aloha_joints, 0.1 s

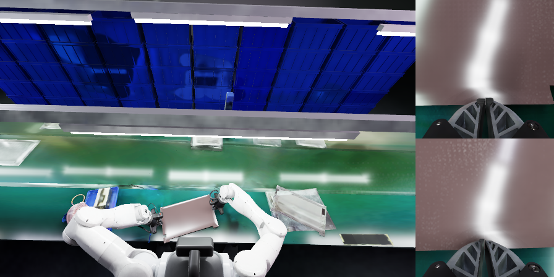R joints -38 -49 21 -86 -1 20 70, 402 -98 24, -9 35 -93, 96 27 1, 0. L joints 147 33 -96 -111 -57 7 -16, 300 255 21, 9 -35 -93, -96 -27 1, 0. Camera -70 -26 1259, 68 -1 -73, 1 -100 3
[2.560, 0.568, -1.672, -1.943, -1.000, 0.121, -0.283, 0.00, -0.660, -0.849, 0.359, -1.497, -0.024, 0.341, 1.223, 0.00]

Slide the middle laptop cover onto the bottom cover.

[2.551, 0.560, -1.660, -1.939, -0.990, 0.108, -0.288, 0.00, -0.662, -0.849, 0.359, -1.491, -0.019, 0.325, 1.225, 0.00]
